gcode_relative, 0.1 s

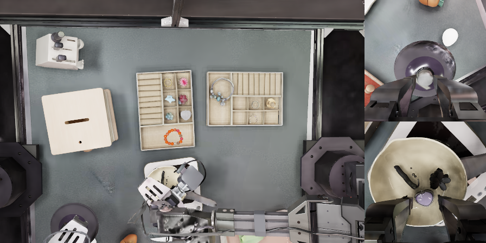R -53 39 50, -5 3 -100, -69 -73 1, 36. L -108 255 147, 0 1 -100, -82 57 1, 25. Camera 211 39 868, -7 -7 -99, -1 -100 7

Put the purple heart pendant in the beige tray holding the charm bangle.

T1 G91 G1 X-0.4 Y-0.3 Z0.0 A0.0 B0.0 C0.0 S32.2
T2 G91 G1 X0.0 Y0.0 Z0.0 A0.0 B0.0 C0.0 S0.0
